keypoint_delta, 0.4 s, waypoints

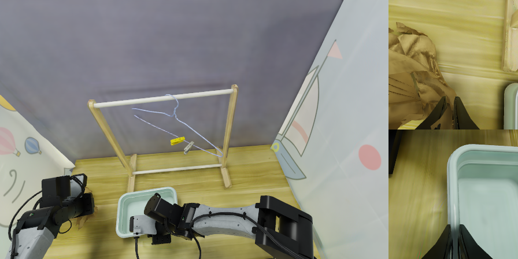R -181 753 173, -67 74 -1, -13 -11 98, 9. L -403 710 261, -11 86 50, 98 1 20, 9. Camera 839, -2 77 64, 100 3 0

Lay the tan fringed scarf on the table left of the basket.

R503509499506505504507506495 L527498521486498501504498503
